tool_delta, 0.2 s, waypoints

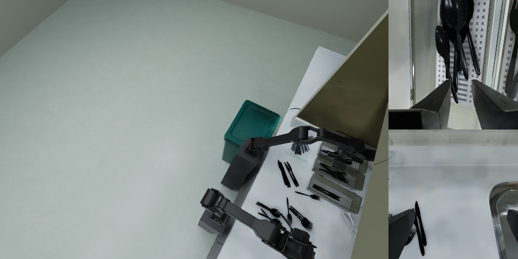R 425 981 -103, 66 63 -41, -53 0 -85, 85. L 831 1159 401, 30 92 26, -39 36 -84, 19. Camera 1263, 0 90 44, 100 0 0

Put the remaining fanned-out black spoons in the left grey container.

L482510449483517497542
